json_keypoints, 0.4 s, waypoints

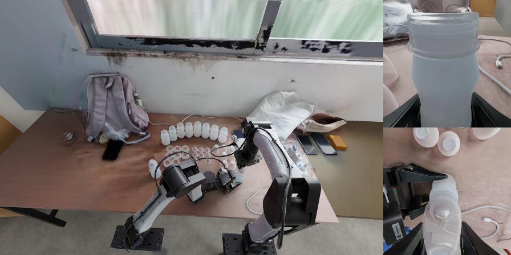R 282 -214 155, -2 0 -100, 35 -94 -1, 39. L 274 -210 35, 34 -94 -9, -94 -34 0, 50. Camera -87 -3 799, 67 4 -74, 6 -100 0
{"right": {"points": [283.7, -214.3, 275.2, 271.2, -186.7, 155.4, 291.9, -241.9, 155.1]}, "left": {"points": [232.4, -97.6, 45.2, 240.9, -221.8, 34.9, 306.3, -197.8, 34.7]}}

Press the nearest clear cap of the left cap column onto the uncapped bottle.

{"right": {"points": [283.2, -215.7, 272.0, 271.2, -190.4, 152.2, 289.6, -241.3, 151.8]}, "left": {"points": [232.6, -97.5, 45.0, 260.5, -214.6, 34.5, 287.1, -204.8, 34.5]}}
